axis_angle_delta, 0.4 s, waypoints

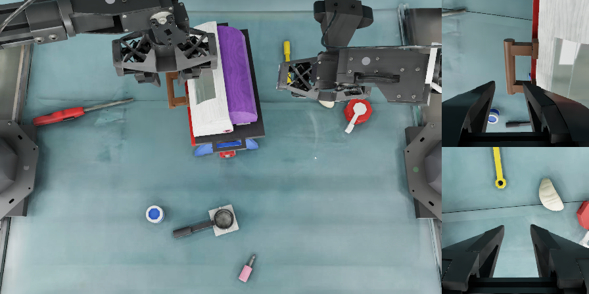R 145 -171 114, 32 1 -95, -10 -99 -4, 26. L 125 91 186, 1 6 -100, 12 -99 -6, 28. Camera -155 2 783, 26 0 -97, 1 -100 0

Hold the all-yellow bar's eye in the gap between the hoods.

right position: 12.5 2.7 -5.1; rotation: -0.31 0.28 0.91 6.7; gripper: 2.7
left position: 0.0 0.0 0.0; rotation: 0.98 0.20 0.03 0.1; gripper: 3.0
